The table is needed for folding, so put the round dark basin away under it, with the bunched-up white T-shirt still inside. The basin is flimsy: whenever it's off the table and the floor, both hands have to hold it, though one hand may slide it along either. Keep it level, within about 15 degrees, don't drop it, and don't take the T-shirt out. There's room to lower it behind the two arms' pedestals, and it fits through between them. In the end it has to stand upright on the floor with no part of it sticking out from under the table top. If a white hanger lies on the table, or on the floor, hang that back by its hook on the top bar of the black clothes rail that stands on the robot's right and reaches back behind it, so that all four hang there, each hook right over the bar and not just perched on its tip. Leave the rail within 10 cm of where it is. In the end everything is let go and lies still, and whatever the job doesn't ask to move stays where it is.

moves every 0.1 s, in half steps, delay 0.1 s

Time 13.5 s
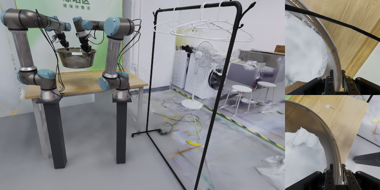C522 R375571648517596522580500440020 L304571702521594527420500560020

R504472457500504500490 L513472464502504499490
R504472457 L513472464
R504470457 L513472464502504499490
R505476466 L510478472
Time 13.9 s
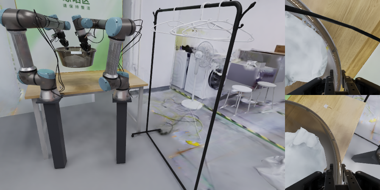C522 R375568643518596522579500439020 L305568698521594527421500561020

R505478466501504502490 L512478471500504500490
R506478465 L512480471
R506478460501504502490 L515478469500506500490
R507476458501506502490 L516478466
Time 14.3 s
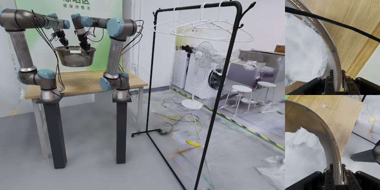C522 R376566638518596522578500438020 L307566694521594527422500562020

R506476456 L515478465
R508476455 L517478464500506500490
R508476455500506500490 L516478462
R508476455 L516478462
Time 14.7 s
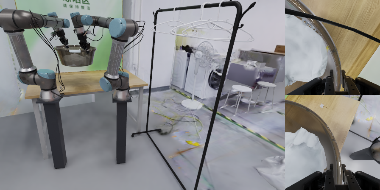C522 R377564633518596521577500436020 L309563691522594527423500564020

R506480465 L514482470
R506482465 L514484470500504500490
R507484462500504500490 L516486471
R508484460501506502490 L519486467500506500490
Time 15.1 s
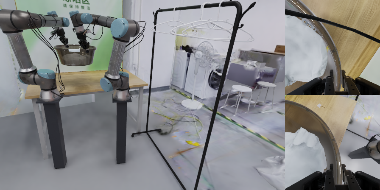C522 R378562628519596521576500435020 L310561687522594526424500565020

R508484455501506502490 L521486466500506500490
R510484454501506502490 L521484464500506500490
R510484454501506502490 L521484464500506500490
R510482454500506500490 L521484464500506500490
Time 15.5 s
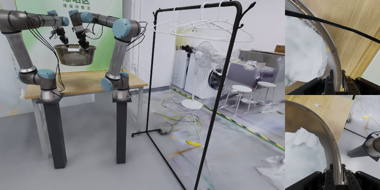C522 R378560623519596521574500433020 L313560683523594526425500567020

R509482452500506500490 L521486464502506499490
R508486464 L516488471
R508488464 L519490472502506499490
R509490461501506502490 L521492471499506498490
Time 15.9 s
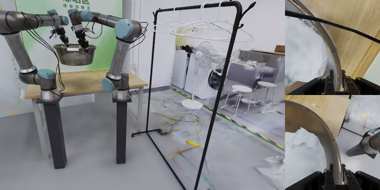C522 R380559618520596520573499432020 L315559679523594526427500568020

R511490458501506502490 L524492469499506498490
R512490455501506502490 L527492465499506498490
R513490452501508502490 L529492464500506500490
R513492452500508500490 L529492464500508500490
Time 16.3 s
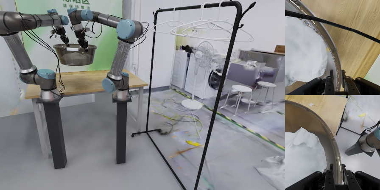C522 R381558613520596520571500430020 L318558676524594525429500570020

R513492452500508500490 L529492464500508500490
R511492453500508500490 L529494464500508500490
R510492463 L521494471
R510494463 L523496472
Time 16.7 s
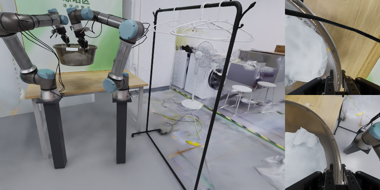C522 R382558607521596519569499428020 L321557672525594524431500572020

R512496462501506502490 L523498472500506500490
R512498459501506502490 L527500470500506500490
R512498455501506502490 L530500466500508500490
R514500454501508502490 L531500465500508500490
